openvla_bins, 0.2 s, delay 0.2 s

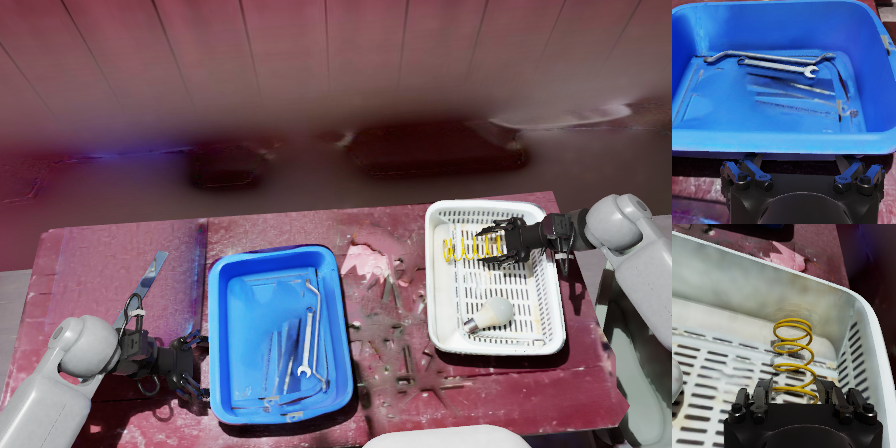R 309 51 1163, -56 19 80, -7 -98 19, 52. L -224 284 1057, 63 29 72, 13 87 -47, 88. Camera 1094, -2 -47 -88

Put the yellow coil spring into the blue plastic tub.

121 117 100 127 128 127 31 116 123 117 128 128 128 254
